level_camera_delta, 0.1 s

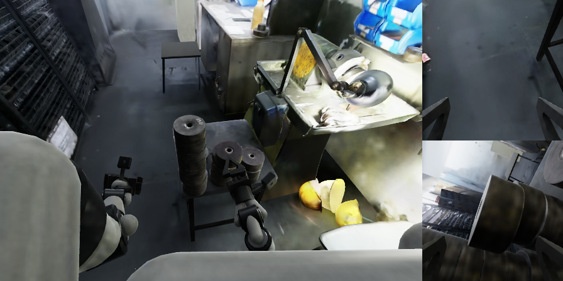R 93 536 432, -20 0 98, 34 94 7, 88. L -316 724 505, -12 66 74, 98 18 0, 89. Base. Camera 723, 3 69 72, 100 -4 0

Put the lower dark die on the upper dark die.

R501502500496500520502 L500500500 B500500500
